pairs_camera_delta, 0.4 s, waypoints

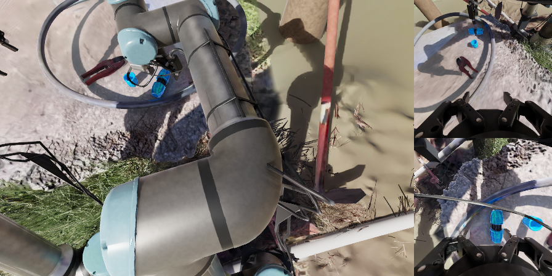R -145 -218 759, 14 35 93, -95 -23 23, 87. L -641 -246 713, 44 30 85, -16 95 -25, 88. Camera 1033, -11 -41 -90

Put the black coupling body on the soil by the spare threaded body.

R: position x=-38 y=-9 z=+15 rotation rx=+0.7 ry=+0.0 rz=-0.1 grip=+1 | L: position x=+0 y=+0 z=+0 rotation rx=-0.2 ry=-0.1 rz=+0.2
